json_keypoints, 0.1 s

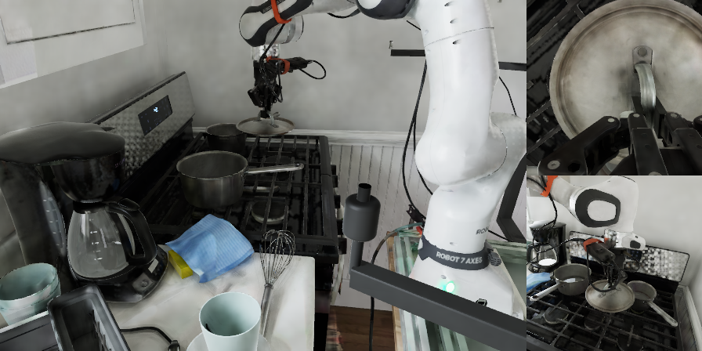R 495 -447 209, 0 0 -100, 52 85 0, 13. Camera 215 723 543, 22 -88 -42, -97 -24 0
{"arm": {"points": [495.2, -447.5, 328.6, 486.2, -461.4, 208.6, 503.3, -433.3, 208.5]}}

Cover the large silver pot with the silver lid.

{"arm": {"points": [501.9, -433.0, 328.4, 496.8, -441.2, 208.3, 505.4, -423.1, 208.4]}}
